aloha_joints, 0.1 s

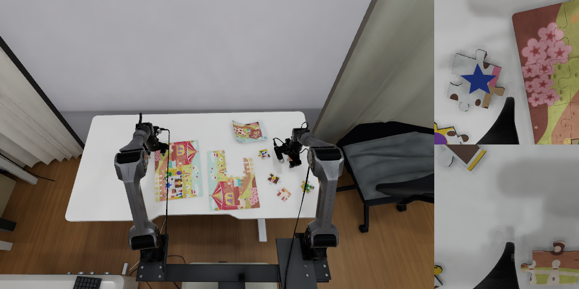R joints 0 130 -82 1 46 -101, 404 -301 33, -3 0 -100, 98 20 -3, 73. L joints 7 133 -93 2 52 9, 442 360 47, 0 2 -100, -5 -100 -2, 66. Camera -142 33 1144, 50 2 -87, -1 -100 -2
[0.118, 2.315, -1.631, 0.030, 0.911, 0.152, 0.67, 0.006, 2.271, -1.429, 0.013, 0.797, -1.769, 0.73]

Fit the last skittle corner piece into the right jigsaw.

[0.185, 2.351, -1.684, 0.012, 0.931, 0.356, 0.67, -0.055, 2.278, -1.458, 0.004, 0.785, -1.821, 0.74]
